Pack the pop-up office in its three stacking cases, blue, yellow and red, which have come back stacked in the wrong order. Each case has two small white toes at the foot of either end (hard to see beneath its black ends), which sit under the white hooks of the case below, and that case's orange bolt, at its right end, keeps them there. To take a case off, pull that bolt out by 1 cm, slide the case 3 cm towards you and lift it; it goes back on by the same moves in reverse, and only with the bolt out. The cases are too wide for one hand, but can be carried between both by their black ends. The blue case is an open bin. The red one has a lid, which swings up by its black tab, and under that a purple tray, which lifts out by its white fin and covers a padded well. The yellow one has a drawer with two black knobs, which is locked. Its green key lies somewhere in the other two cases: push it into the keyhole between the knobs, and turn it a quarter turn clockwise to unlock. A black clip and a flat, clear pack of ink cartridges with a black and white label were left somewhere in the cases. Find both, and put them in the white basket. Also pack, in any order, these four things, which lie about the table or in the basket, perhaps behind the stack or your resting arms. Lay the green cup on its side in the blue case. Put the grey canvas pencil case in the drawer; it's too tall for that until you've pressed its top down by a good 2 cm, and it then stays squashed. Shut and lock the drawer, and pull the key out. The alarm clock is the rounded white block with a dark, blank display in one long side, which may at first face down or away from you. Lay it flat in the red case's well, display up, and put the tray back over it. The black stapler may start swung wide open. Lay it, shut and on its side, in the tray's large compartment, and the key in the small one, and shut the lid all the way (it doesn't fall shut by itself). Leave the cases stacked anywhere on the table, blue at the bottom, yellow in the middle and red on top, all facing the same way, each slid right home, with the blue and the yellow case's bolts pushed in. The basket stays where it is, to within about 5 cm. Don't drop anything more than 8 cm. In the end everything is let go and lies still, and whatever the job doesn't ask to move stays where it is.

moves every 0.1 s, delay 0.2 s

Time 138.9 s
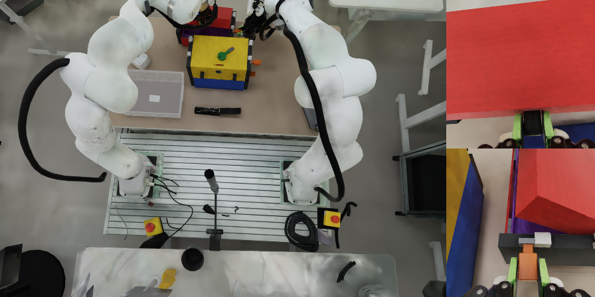C578 R518765448424564510513500599020e581670335 L480750450503596526599501487019e416665332

L500482519509499500490
L503480527511500500490
L503482525510500499490
L502486526509500499490
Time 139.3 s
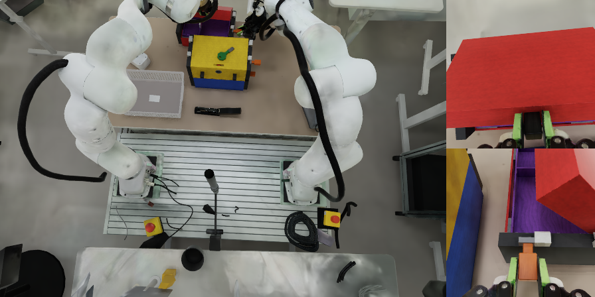C578 R518765448424564510513500599020e581670335 L481741460505591541599500487019e416665332

L503485531512500499490
L502488528510500500490
L502492527510499500490
L502492533511499499490
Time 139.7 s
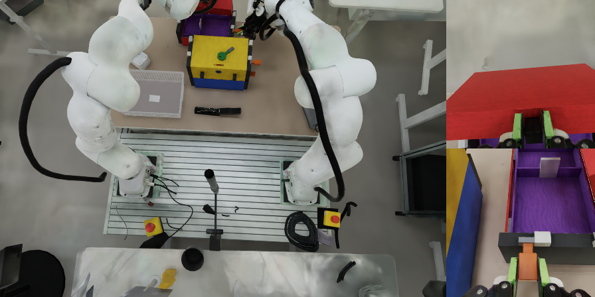C578 R518765448424564510513501599020e581670335 L482736470507585553599500487019e417667335

L502495528510500499490
L502499525508500500490
L502500527509500500490
L503502533511500499490
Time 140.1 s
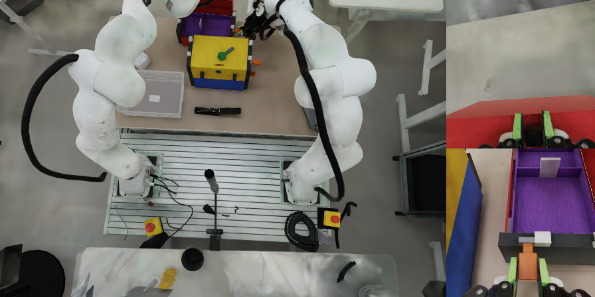C578 R518765448424564510513500599020e581670335 L483734480508578563599500487019e420670339

L503505530510500499490
L502507521507499500490
L501507517506499500490
L501507509
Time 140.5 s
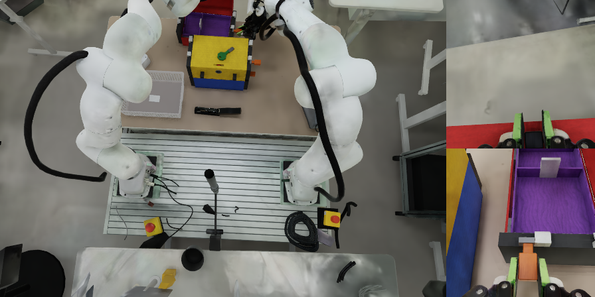C578 R518765448424564510513500599020e581670335 L485734492509568573599500487019e423675344

R500499499 L500506503
L500505499
L500505499
R500499499500500500519 L500505499499500500520
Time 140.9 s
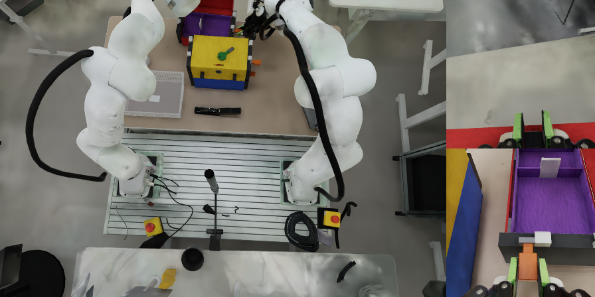C578 R518765448424564510513500599020e581670335 L485734494509565575599501488019e424677345

R500499499500500500519 L500505499499500500520
R500500500500500500519 L500505499499500500520
R502501503500501500511 L500500501500500500513
R506499502 L499493495500500500505
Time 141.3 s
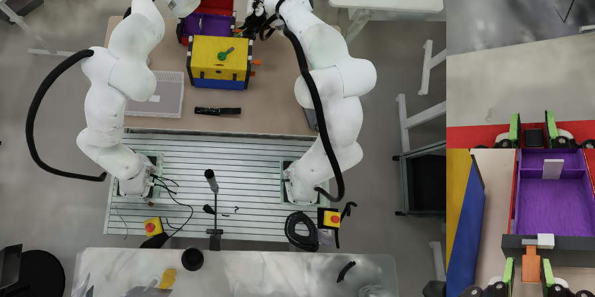C578 R517765447424564509512500599037e581670335 L485736494509566575599501488034e424676345

R509495500 L499488489
R517484499 L498474476
R523477497 L496466468
R516468498 L496477478
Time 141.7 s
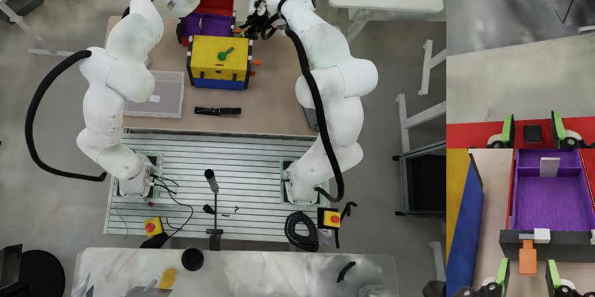C578 R520764447424564510513500599039e582669334 L485732491509566575599500487039e423675343

R505468498 L497495492
R497472499 L500507504
R499485500 L501502502
R502488501 L499497500
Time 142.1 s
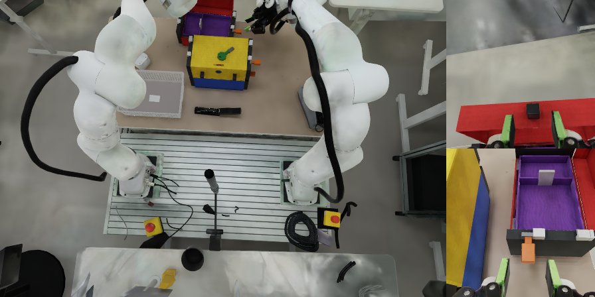C578 R525750446424564510513500599039e586665329 L484726484509566574599501487039e420669337

R501488501
R500484501
R500487500
R501492500
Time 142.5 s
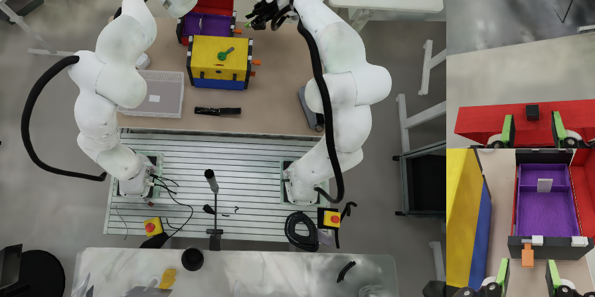C578 R525745447424564510513500599039e587664327 L484725485509566575599501488039e420669337

R501493500
R501492500
R500492501
R500492501
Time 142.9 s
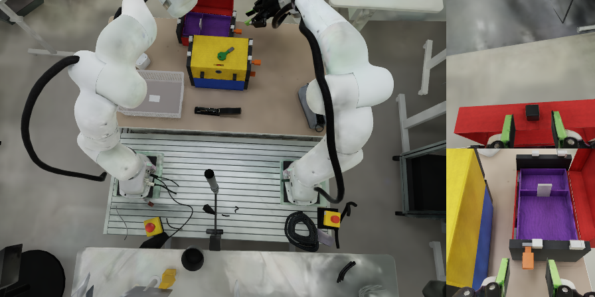C578 R525741446424564510513500599039e588664326 L484725485509566575599501488039e420669337

R501495501
R501497500
hold
hold
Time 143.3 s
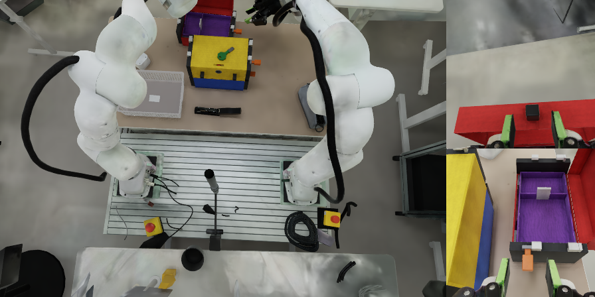C578 R525739447424564509513500599039e588663326 L484725484509566575599501488039e420669337

hold
R497501501500502499500 L497501499500503500500
R494501502499505499500 L495502498500505500500
R487503503498510498500 L487505494499511500500
R483504503497514497500 L483506492498516501500
R479505504497517497500 L479507490498519500500
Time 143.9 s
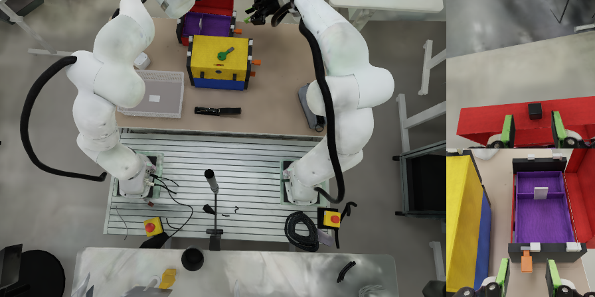C578 R523739448426565513520503598039e587663325 L481726484514566574598502480039e417667336

R478506504497517496500 L479508490498520500500
R479506504497517496500 L483508489498518500506
R488504503498510498500 L489504493499513500506
R488504503498511498500 L488503493500513500505
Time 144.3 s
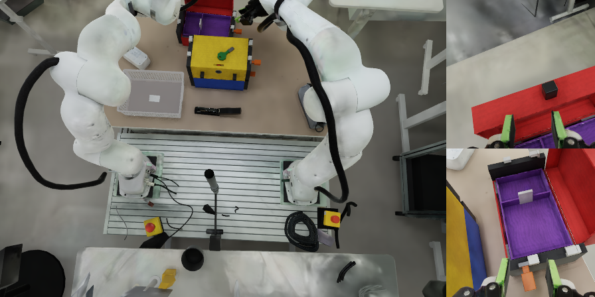C578 R515741449432569526540506591039e584662322 L473728481529568568591503459039e409665335

R487505506496515498500 L486506491499517501500
R476506505497518496500 L478508489498520500500
R474507504497517496500 L478506489499520500500
R481507507497518495500 L483504489499520500500
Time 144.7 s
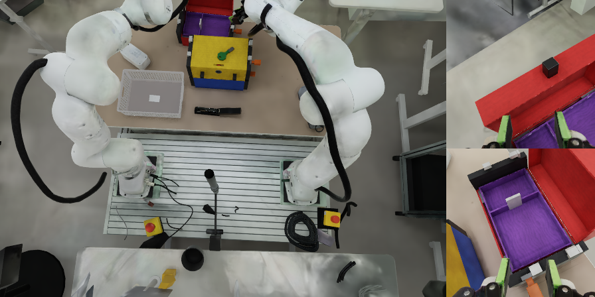C578 R507743451442573536560509580039e580663322 L465732478543570557578504437045e402663334

R481505508496518496500 L481505490499520500506
R478505506496518496500 L480504491499520500506
R479506507496517496500 L480505491499520499506
R481505507497518495500 L482506491499519500500
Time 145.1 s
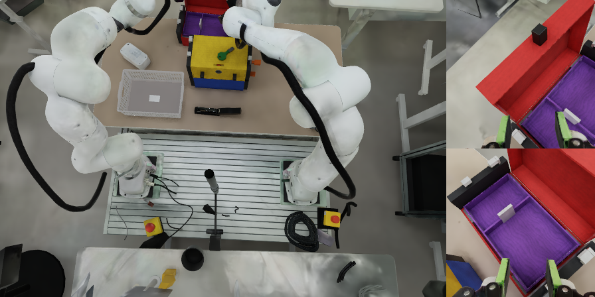C578 R499745453454577544577509564039e573666322 L457734474555571544560504420049e396663334

R479504506497518496500 L481505492499519500500
R478505506497518496500 L480504492499520500500
R479505507496518496500 L479505492499520500500
R480504507496518496500 L478505492499519500500
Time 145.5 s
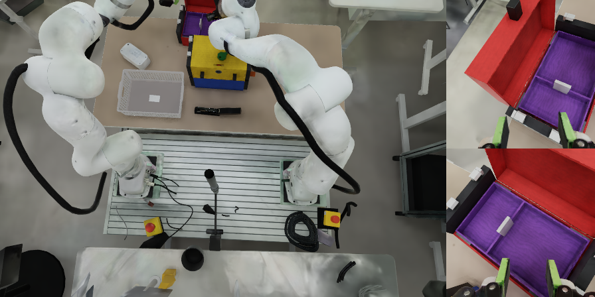C578 R490748455472582549592508539039e562672323 L447738469564573524532503405052e389665338

R479504506496517496500 L480505491499519500507
R479504506497517496500 L480505492499520500506
R479504507497518496500 L478505493499520500507
R477504506496518496500 L478504493499519501500
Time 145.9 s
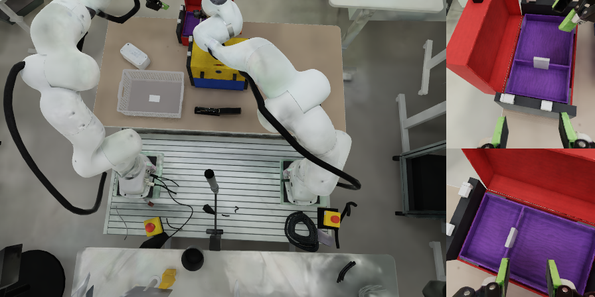C578 R482750457488586549599505514039e551682326 L438741465567574504505501400059e383670344

R480507507496516496500 L488501496500511500500
R483508508497513497500 L497498500500503500500
R490506506499507498500 L503498501
R495506503 L502498501
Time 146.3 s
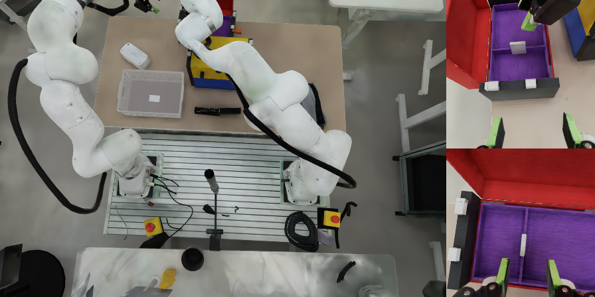C578 R474754459504589546600501490039e543695332 L432743463566575492488500401061e380676350

R498508501 L499498501
R499511502 L500498501
R498510503500501501500 L501498500
R498508502
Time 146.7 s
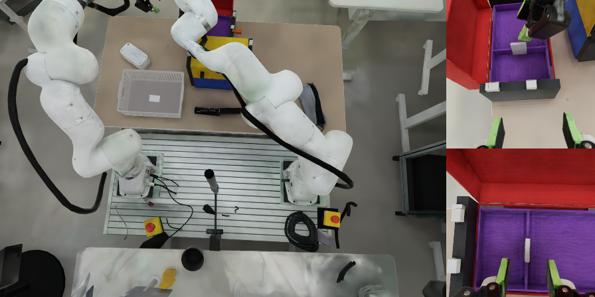C578 R473756460506589545599499488039e541701335 L432742463566575492488500401061e380676350

R498507502
R497507502
R498507502
R498504501
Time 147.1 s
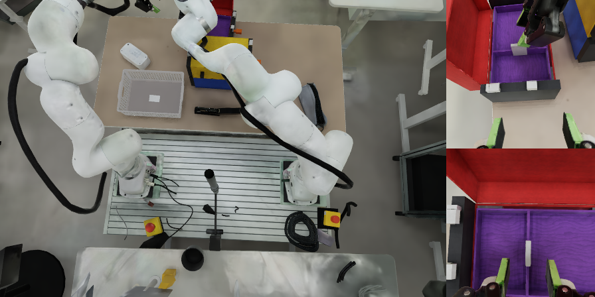C578 R473759461506589545599499487039e541703336 L433742463566575492488500401061e380675350

R498501500
hold
hold
hold
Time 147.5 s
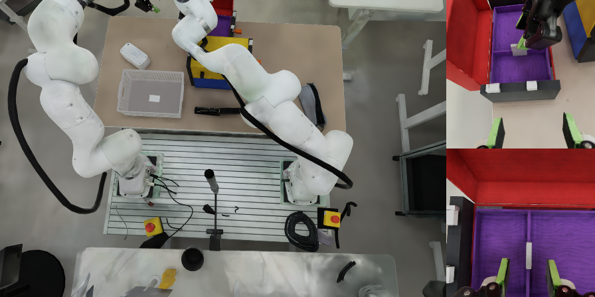C578 R473761461506589545599500487039e541704336 L433742463566574492488500401061e380675350

hold
R500507502
R501513503499499500500
R502523506
R501527507
R499519505
R499509502
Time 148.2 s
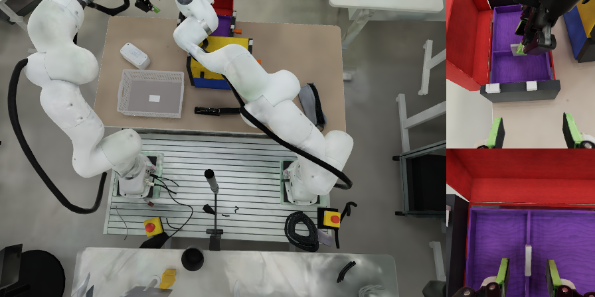C578 R474768463506589544599500488039e541706338 L433742463566574492488500401061e380675350

hold
R500500500
R500502500500500500462
R500501500500500500462
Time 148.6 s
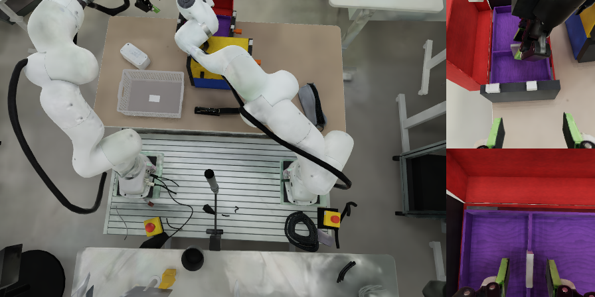C578 R473771464506589545599500488039e541708338 L433742463566574492488500401061e380675350

R500500500500500500465
R500500500500500500475
R500500500500500500484
R500500500500500500492
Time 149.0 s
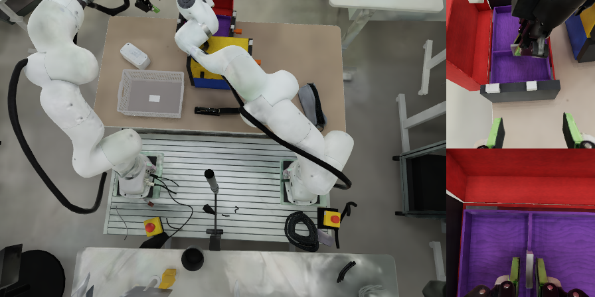C578 R473771464506589545599500488012e541708339 L433742463566574492488500401061e380675350

R500500500500500500493
R500500500500500500493
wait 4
R500498500
R500496500
R500490500
R501485500
R501478499
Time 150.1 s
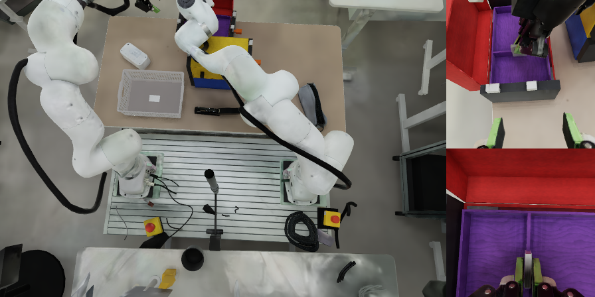C578 R473770464505589545599500488008e541708339 L433742463566574492488500401061e380675350

R501475498
R500468496
R501464495
R508466494
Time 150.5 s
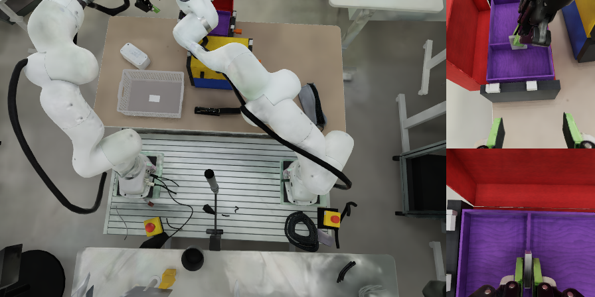C578 R473761463505589545599500488008e542705338 L433742463566574492488500401061e380675350

R515471494
R527485493
R533493492
R535500492
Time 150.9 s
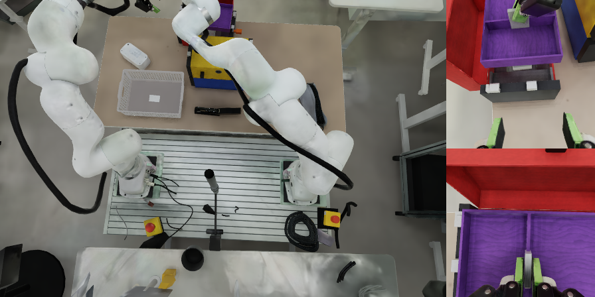C578 R477748461505589544599500488008e544698336 L433742463566574492488500401061e380675350

R534498492
R535496492
R535496492
R535497492
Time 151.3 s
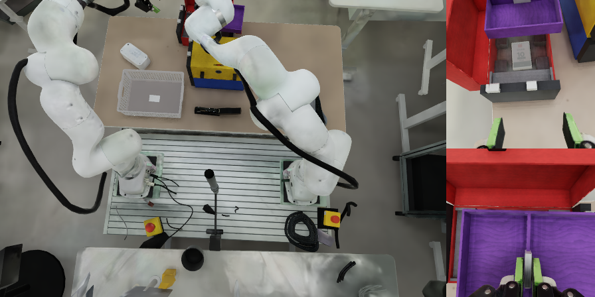C578 R492746457506589544599500488008e550682326 L433742463566574492488500401061e380675350

R534497492
R534497492
R534496492
R535497492
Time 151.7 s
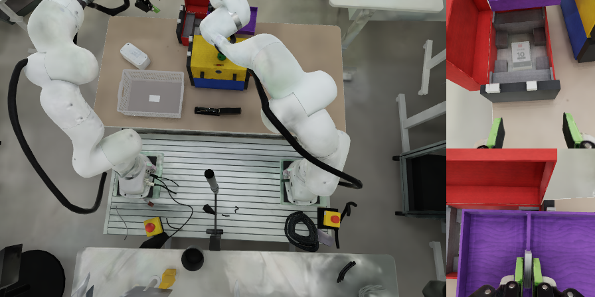C578 R505745454506589544599500488008e557674321 L433742463566574492488500401061e380675350

R534498492
R534497492
R534496492
R534496492
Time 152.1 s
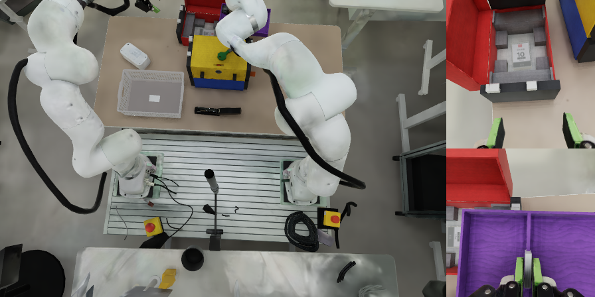C578 R519744451506589544599500488008e566666317 L433742463566574492488500401061e380675350

R532495492
R528495493
R524495495
R517497497
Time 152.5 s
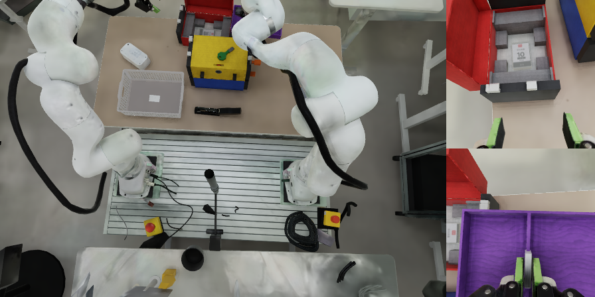C578 R532742447505589544599500488008e576661313 L433742463566574492488500401061e380675350

R519491497
R526484497
R520487497
R507495497
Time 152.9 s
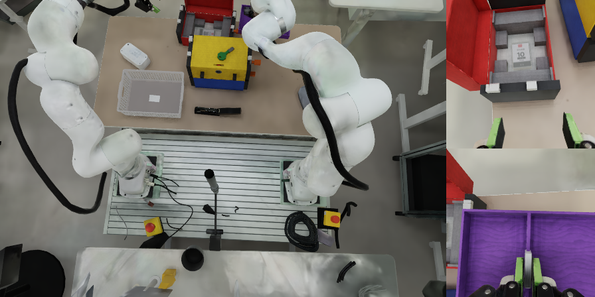C578 R541739446506589545599500488008e582658311 L433742463566574492488500401061e380675350

R496504500
R497502501
R501498501
hold
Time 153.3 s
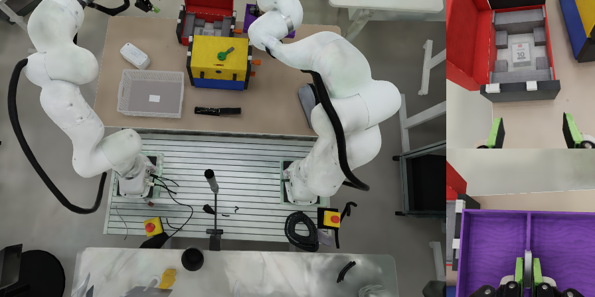C578 R544737445506589545599500488008e587657310 L433742463566574492488500401061e380675350

hold
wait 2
L506500501500500501500
L512500501500500503500
L525501501500499507500
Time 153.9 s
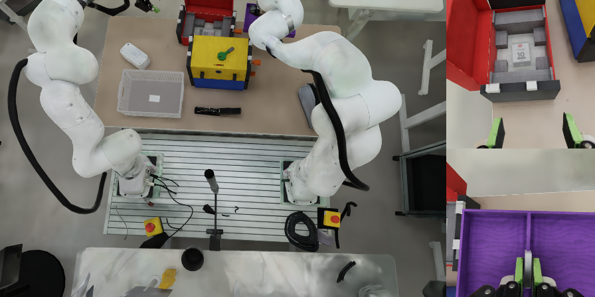C578 R544737445505589545599500488008e587657310 L433742463566574492488501401061e381675350

L532501501501498510500
L529501501501498508500
L526501501500499508500
L526502502500499509500
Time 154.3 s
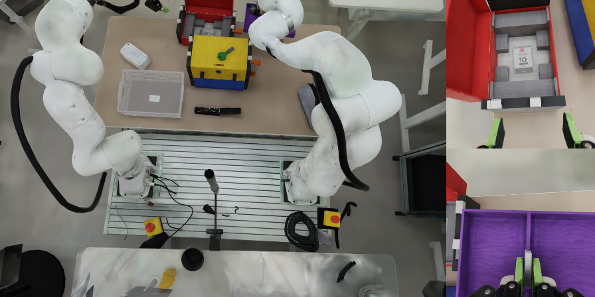C578 R544737445505589545599500488008e587657310 L446742463558581495489501401061e386674350

L534501503500498510500
L535504503500498509500
L529508503500498509500
L525507504501498508500
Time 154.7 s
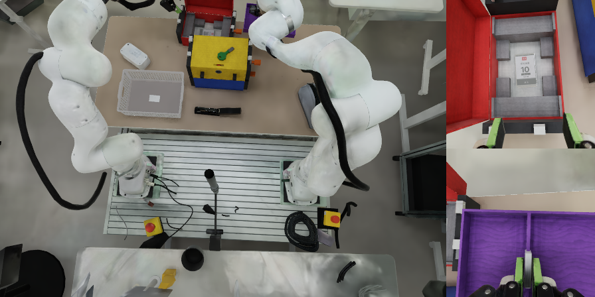C578 R544737445505589545599500488008e587657310 L457742462549587496491500400061e392674350

L526513504501499506500
L523520503500499505500
L518521504500499504500
L516523503
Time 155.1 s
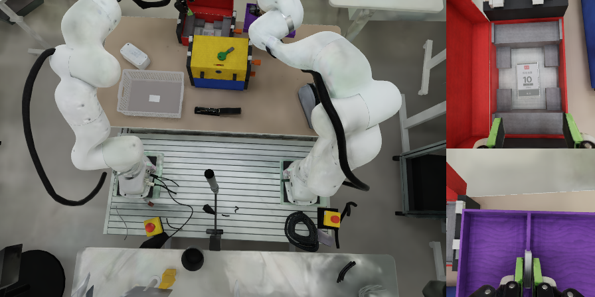C578 R544737445506589545599500488008e587657310 L469748462540592497492500400061e399676352

L511525502
L510531502
L512533503
L510529502
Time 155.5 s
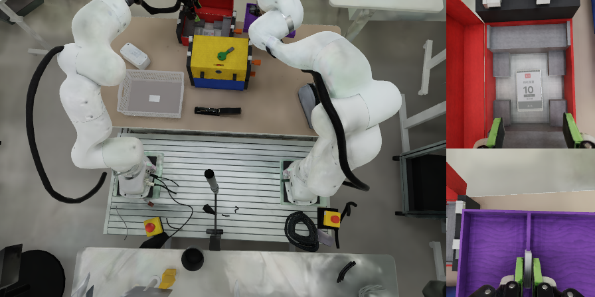C578 R544737445506589545599500488008e587657310 L474757462539592498493501400061e401679355

L508527502
L506520502
L503514502
L502512501
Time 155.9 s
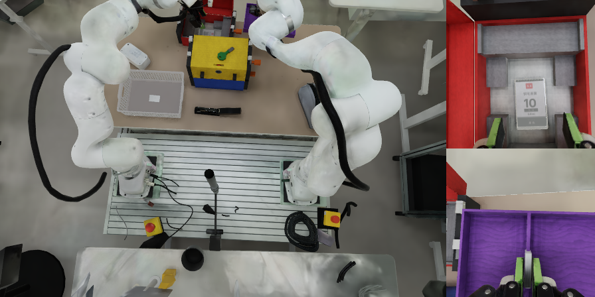C578 R544737445506589545599500488008e587657310 L479769463539592498493501400061e403682358

L503513501
L503512501
L502509501
L501508502
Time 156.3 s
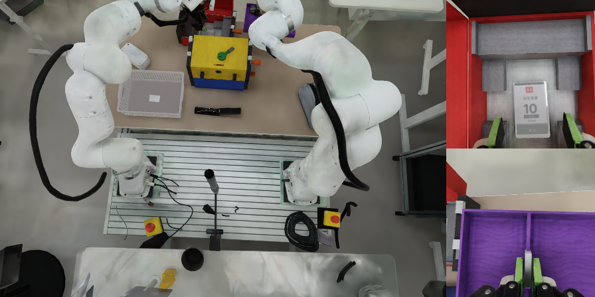C578 R544737445505589545599500488008e587657310 L480773463539592498493501400061e403684359

L501508502
L501508502
L501507501
L500504501
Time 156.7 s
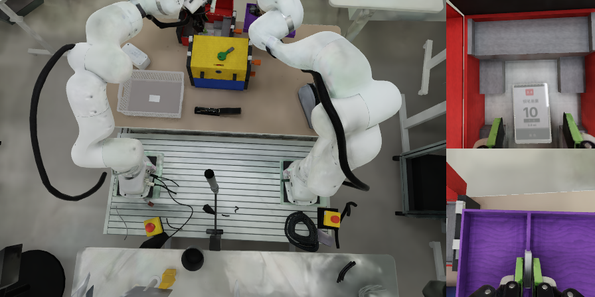C578 R544737445505589545599500488008e587657310 L480776463539592498493501400061e404685360

L500502501
hold
hold
L500504501500500502500
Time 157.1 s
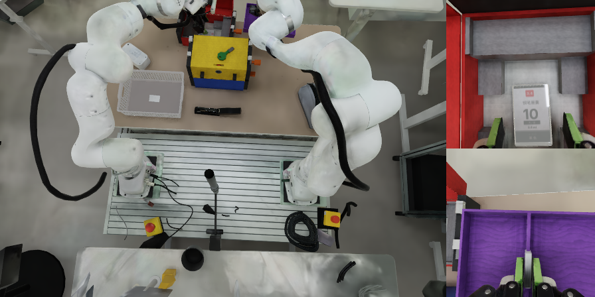C578 R544737445505589545599500488008e587657310 L481777463538592498493501400061e404686361

L501508501
L504515501
L504520502
L504523502
L504522501
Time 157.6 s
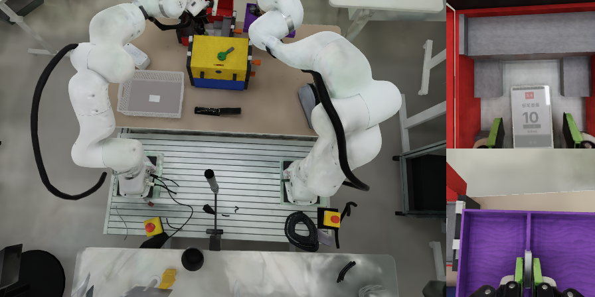C578 R544737445505589545599500488008e587657310 L481783463537593498493501400061e405687362

L503514500
L501507500
L500502501
hold
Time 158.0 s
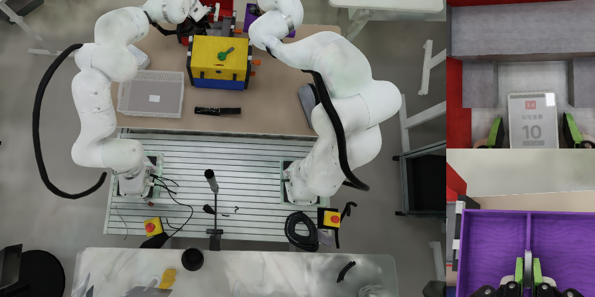C578 R544737445505589545599500488008e587657310 L483789463537593498493501400061e406690364

L500501500499500500460
L500501500500500500460
L500501500500500500460
L500501500500500500460
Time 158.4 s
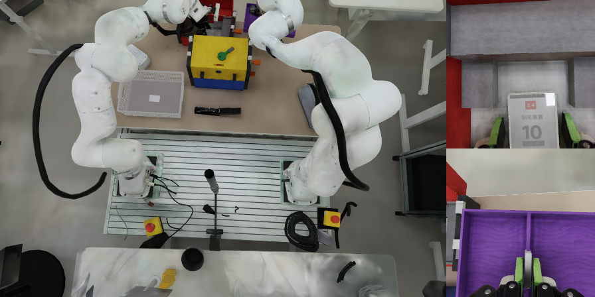C578 R544737445505589545599500488008e587657310 L483789463537593498493500400055e406690364

L500501500500500500460
L500501500500500500460
hold
hold
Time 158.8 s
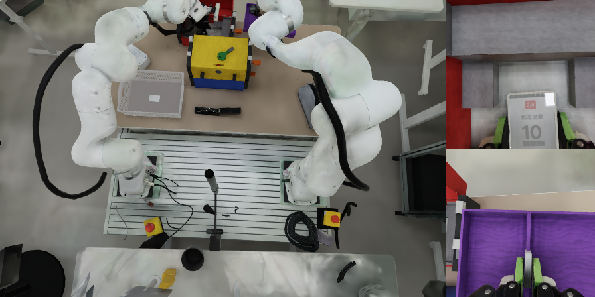C578 R544737445505589545599500488008e587657310 L483789463537593498493501400051e406690363

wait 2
L500498500
L500496500
L500483500
L500471500
L500455499
L501450498
L501469499
L500489499
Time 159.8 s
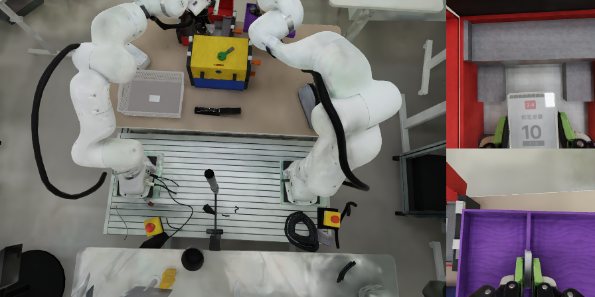C578 R544737445505589545599500488008e587657310 L483777463537593498493501400051e406687361

L500504500
hold
L500495500
L500496499
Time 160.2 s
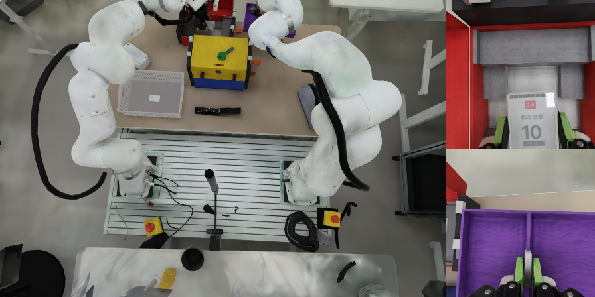C578 R544737445505589545599500488008e587657310 L483773463537593498493501400051e406685360

L500498499
hold
hold
hold
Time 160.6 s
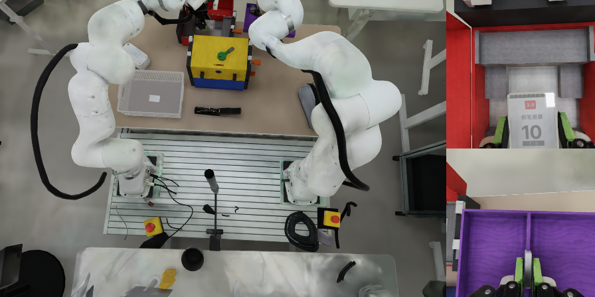C578 R544737445505589545599500488008e587657310 L483772463537593498493501400051e405684359

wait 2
L499493497500501500490
L498486494
L493468486500503500490
L491457480500505500490
L489449476499506500490
L489450477499506500490
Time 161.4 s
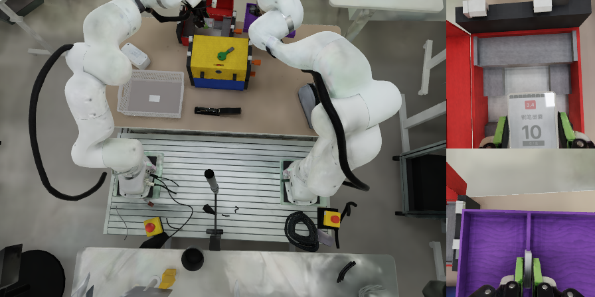C578 R544737445505589545599500488008e587657310 L481760458537593497489501401051e404679355

L489454476500506500490
L488455475500505500490
L486463468500505500490
L484470465500506500490
